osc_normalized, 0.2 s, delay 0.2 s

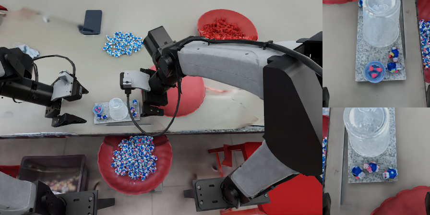R 284 -7 70, 1 49 -87, 100 -1 0, 98. L 281 178 67, 2 -69 -73, -100 -1 -1, 98. Camera 12 -16 578, 43 -8 -90, -10 -99 4

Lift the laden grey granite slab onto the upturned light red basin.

[0.004, 0.003, 0.002, 0.000, 0.000, 0.000, -1.00, -0.002, 0.002, -0.001, 0.004, 0.001, 0.000, -1.00]
